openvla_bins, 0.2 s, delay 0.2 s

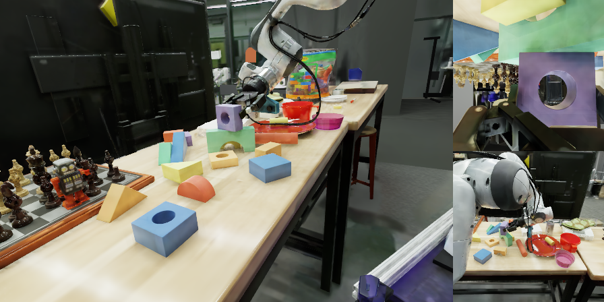R 14 -112 752, -59 67 -46, 72 17 -68, 78. Camera 261, -8 -94 -33

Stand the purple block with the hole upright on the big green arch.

139 114 136 128 128 128 255
